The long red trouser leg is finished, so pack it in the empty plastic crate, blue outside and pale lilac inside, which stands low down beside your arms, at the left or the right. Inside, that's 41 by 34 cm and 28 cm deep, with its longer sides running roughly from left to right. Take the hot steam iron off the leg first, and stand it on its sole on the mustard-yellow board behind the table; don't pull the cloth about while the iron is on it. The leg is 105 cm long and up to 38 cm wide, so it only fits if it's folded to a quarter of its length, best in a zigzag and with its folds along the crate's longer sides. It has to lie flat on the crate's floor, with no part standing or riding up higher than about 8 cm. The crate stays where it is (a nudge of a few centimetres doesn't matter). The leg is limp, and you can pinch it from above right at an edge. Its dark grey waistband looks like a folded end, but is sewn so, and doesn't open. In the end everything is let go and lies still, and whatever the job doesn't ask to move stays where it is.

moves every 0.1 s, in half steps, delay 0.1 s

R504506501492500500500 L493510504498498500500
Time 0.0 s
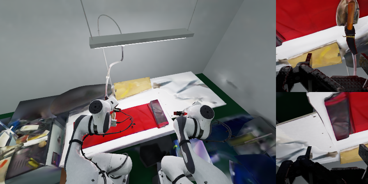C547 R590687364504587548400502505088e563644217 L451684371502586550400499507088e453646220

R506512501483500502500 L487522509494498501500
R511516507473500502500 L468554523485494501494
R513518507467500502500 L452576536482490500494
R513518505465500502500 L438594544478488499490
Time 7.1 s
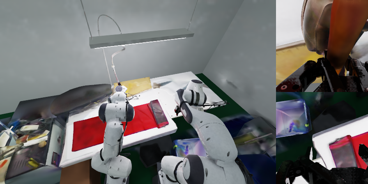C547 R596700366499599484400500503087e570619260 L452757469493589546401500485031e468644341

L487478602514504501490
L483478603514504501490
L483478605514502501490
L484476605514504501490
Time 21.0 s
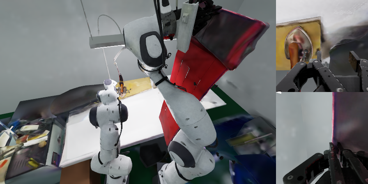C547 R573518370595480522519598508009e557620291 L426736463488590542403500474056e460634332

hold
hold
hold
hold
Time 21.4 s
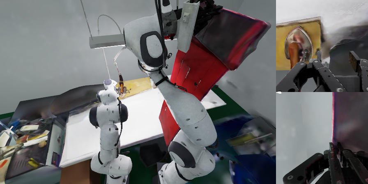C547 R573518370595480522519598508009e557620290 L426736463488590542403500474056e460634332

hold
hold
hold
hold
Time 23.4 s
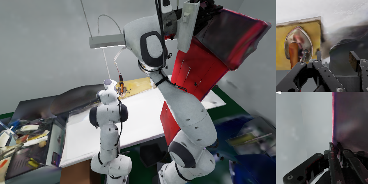C547 R573518370595480522519598508009e557620290 L426736463488590542403500474056e460634332

hold
hold
hold
hold
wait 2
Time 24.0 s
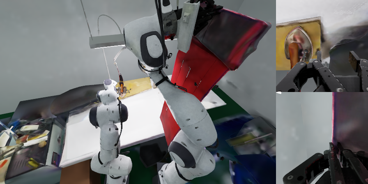C547 R573518370595480522519598508009e558620290 L426736463488590542403500474056e460634332

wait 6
R509500498
R517500496
R539498491
R554498489
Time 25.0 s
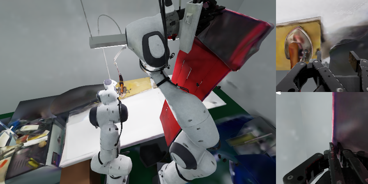C547 R577518369596480522519598508009e561619287 L426736463488590542403500474056e460634332

R574498483
R582500483
R599500481
R608500479
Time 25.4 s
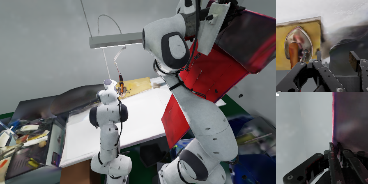C547 R594518364596480522519598508009e570618276 L426736463488590542403500474056e460634332

R619500476
R622502474
R628502474
R630500474
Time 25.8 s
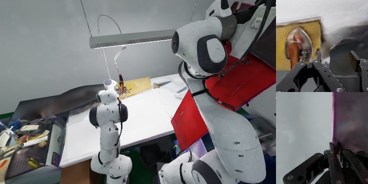C547 R621518357596480521519598508009e579619264 L426736463488590542403500474056e460634332

R632498473
R634498475
R630498474500504498491
R628498474499508498491
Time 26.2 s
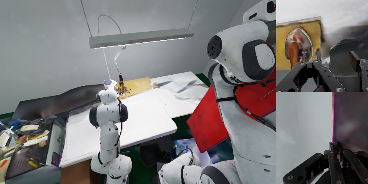C547 R650518350596480520519598508009e586621258 L426736463488590542403500474056e460634332

R617502475500516500491
R613506476500522500491
R599518481500530500491
R593526484500532500491
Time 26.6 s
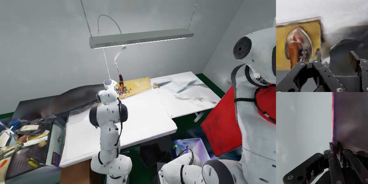C547 R675522344598481505519598504009e587621261 L426736463488590542403500474056e460634332

R576542484500536500491
R564552483500540500491
R542570490502544500491
R529580493501546502491
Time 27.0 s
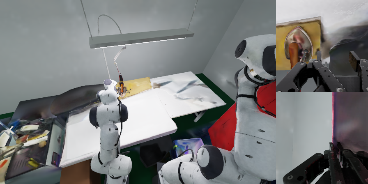C547 R690534340596482476518598499009e585619270 L426736463488590542403500474056e460634332

R509594498501548502491
R499602498501550502491
R494608501503550503491
R494604499503550503491
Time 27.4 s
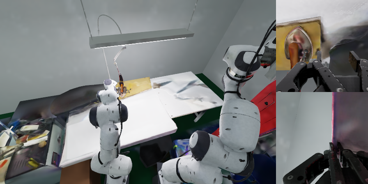C547 R691554339583485447514599494009e582619282 L426736463488590542403500474056e460634332

R494602499506548501491
R494602501506548501491
R493602502506546501491
R493602504505546503491
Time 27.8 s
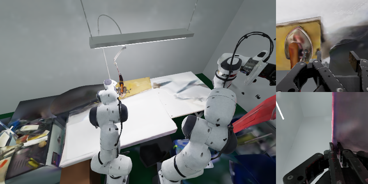C547 R691579338559489420509599493009e582623303 L426736463488590542403500474056e460634332

R493602502506542501491
R493600502506540501491
R493602504506534499491
R492604506506530499491
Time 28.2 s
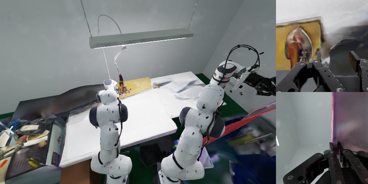C547 R690603338532493406505600494009e587634322 L426736463488590542403500474056e460634332

R492604506506524499491
R495604505508522502491
R495604505508514500491
R494606507506508499491
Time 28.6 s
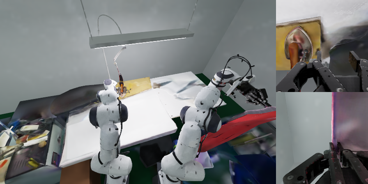C547 R690627338515498401503600498009e593643331 L426736463488590542403500474056e460634332

R493608502504502499491
R494608499504500499491
R498606483506500499491
R497606470
